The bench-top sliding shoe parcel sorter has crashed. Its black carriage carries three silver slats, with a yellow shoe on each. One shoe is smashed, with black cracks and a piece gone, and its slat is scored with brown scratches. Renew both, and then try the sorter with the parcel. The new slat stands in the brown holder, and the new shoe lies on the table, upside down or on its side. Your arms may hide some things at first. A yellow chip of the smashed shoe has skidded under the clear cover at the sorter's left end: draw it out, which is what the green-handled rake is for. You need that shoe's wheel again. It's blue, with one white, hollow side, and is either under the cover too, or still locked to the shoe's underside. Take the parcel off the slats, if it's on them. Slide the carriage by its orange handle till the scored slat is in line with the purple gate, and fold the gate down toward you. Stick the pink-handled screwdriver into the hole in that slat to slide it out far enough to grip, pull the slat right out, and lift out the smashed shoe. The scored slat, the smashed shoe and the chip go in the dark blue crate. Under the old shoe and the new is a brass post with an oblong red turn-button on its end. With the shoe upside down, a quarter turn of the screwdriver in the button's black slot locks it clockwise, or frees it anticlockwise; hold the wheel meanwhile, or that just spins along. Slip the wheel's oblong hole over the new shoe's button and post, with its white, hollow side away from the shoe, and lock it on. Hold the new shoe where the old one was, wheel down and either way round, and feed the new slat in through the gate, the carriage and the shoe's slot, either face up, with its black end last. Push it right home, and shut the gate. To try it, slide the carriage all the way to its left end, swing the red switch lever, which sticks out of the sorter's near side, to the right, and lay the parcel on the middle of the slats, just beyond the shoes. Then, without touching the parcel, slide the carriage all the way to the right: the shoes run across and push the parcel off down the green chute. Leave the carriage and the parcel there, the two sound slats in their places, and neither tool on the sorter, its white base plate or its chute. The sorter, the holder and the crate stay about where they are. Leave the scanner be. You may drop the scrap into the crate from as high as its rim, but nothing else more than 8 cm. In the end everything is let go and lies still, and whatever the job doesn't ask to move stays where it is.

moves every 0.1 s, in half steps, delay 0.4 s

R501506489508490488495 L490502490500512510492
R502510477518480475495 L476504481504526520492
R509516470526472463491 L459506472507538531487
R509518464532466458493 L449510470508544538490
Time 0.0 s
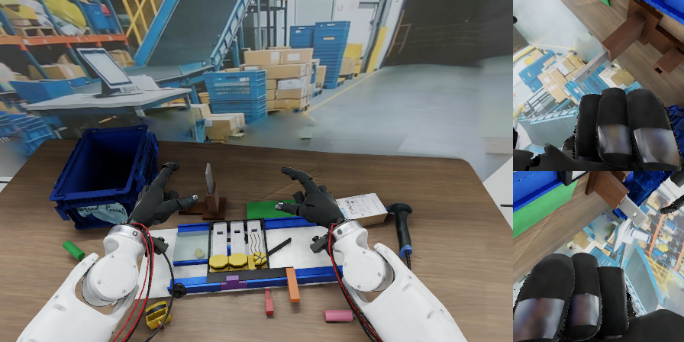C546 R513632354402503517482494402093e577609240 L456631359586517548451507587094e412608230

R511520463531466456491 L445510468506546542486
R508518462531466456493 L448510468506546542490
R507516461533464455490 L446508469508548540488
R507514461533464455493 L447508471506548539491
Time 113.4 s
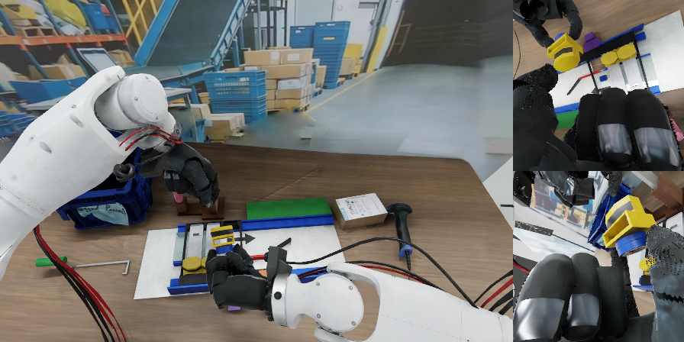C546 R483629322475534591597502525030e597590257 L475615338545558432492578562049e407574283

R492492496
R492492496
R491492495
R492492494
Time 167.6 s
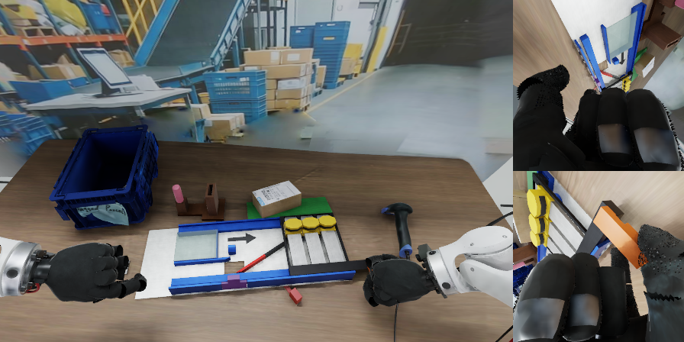C546 R569661317512596525599490491025e616565244 L434634307524597509591474531034e370553235

R495410494493518511505
R484416477481536521500
R483434467475540520500
R482446466476538518500
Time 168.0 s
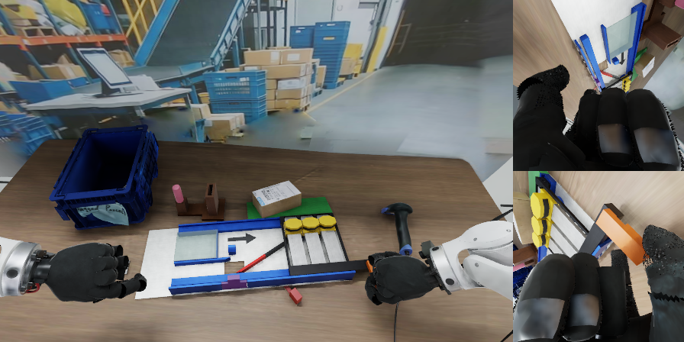C546 R570652317512597522599490488027e618560241 L434634307524597509591474531034e370553235

R486464473483526514500
R490476482491514508500
R492488494495508504500
R494492499
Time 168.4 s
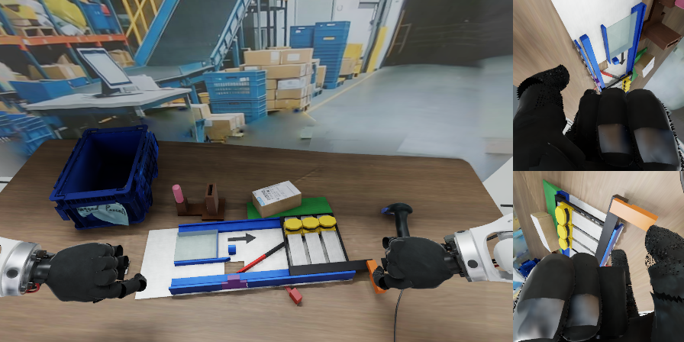C546 R568639311503600503592499461028e621552236 L434634307524597509591474531034e370553235

R494496502
R493496501
R493496501
R493496501
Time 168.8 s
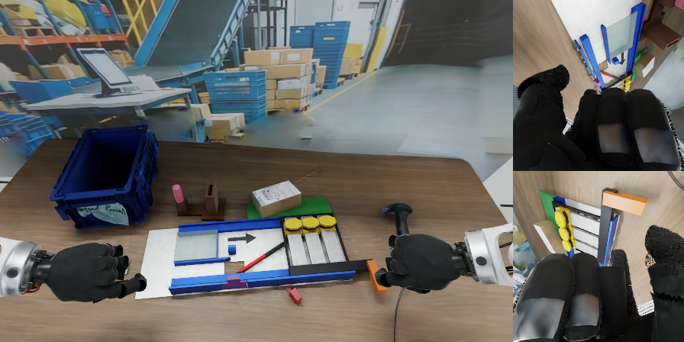C546 R568638309501600499590499456028e621549234 L434634307524597509591474531034e370553235

R496496501
R496498501
hold
hold
hold
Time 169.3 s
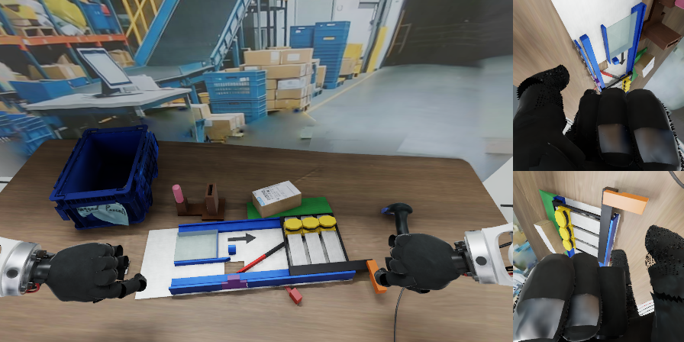C546 R567637309501600500590499456028e621549234 L434634307524597509591474531034e370553235

hold
hold
hold
hold
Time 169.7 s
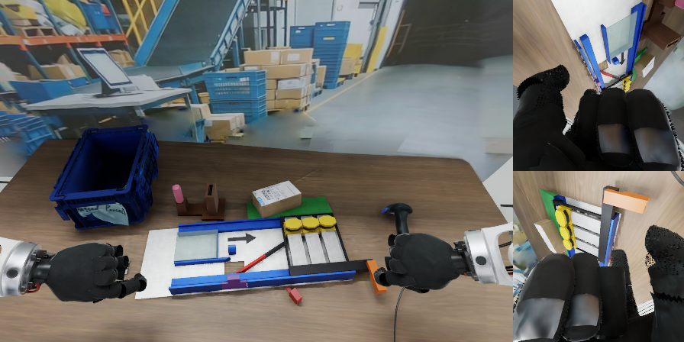C546 R567637309500600500590500456028e621549234 L434634307524597509591474531034e370553235

hold
hold
hold
hold
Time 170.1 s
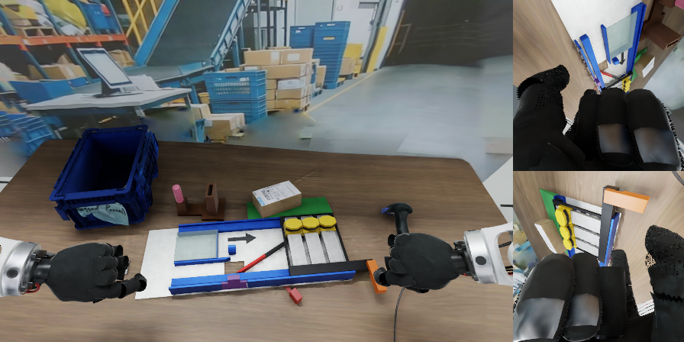C546 R567637309500600500590500456028e621549234 L434634307524597509591474531034e370553235

hold
hold
hold
hold
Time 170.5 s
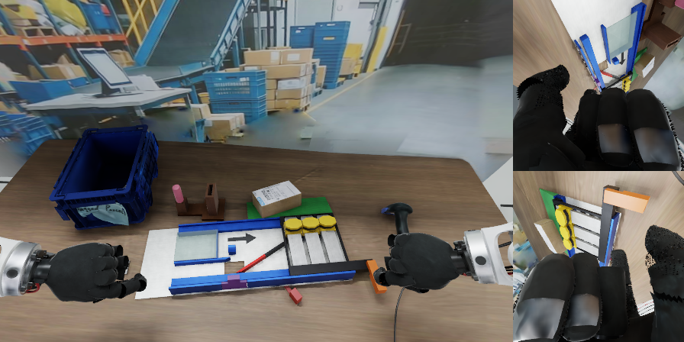C546 R567637309500600500590500456028e621549234 L434634307524597509591474531034e370553235

done
